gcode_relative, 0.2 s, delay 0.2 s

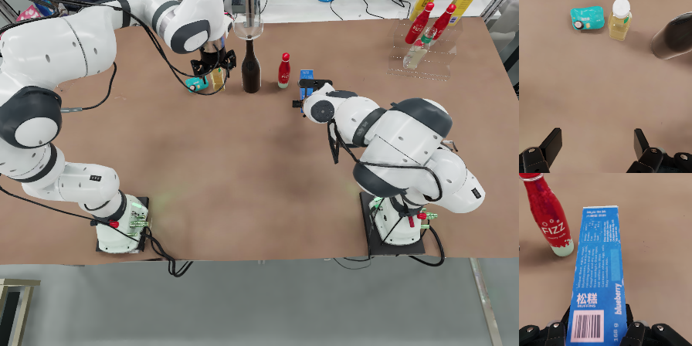R 425 -218 106, 63 -4 -78, -4 -100 1, 54. L 388 133 321, 7 6 -100, 32 -95 -3, 80. Camera -304 -4 1158, 37 -1 -93, -3 -100 -1

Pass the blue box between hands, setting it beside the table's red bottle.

T1 G91 G1 X26.0 Y1.5 Z-8.7 A-0.1 B0.0 C0.1 S13.9
T2 G91 G1 X0.8 Y8.3 Z4.2 A0.8 B-2.1 C-0.8 S79.9
